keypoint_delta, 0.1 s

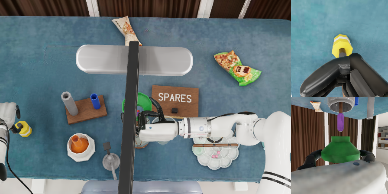R -22 905 381, -49 25 83, -86 1 -51, 85, tips -2 81 136, -11 156 146, -18 70 92, -34 75 80, -51 77 69. L -443 1105 403, 19 98 4, -16 -1 99, 37, tips -1 95 122, 17 128 147, 20 69 88, 37 74 78, 53 77 69. Camera 1209, 0 91 42, 100 0 0

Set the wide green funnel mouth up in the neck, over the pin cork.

R500500500486500492514500508t500500500i500500500 L503503505489503493483503501t500499501
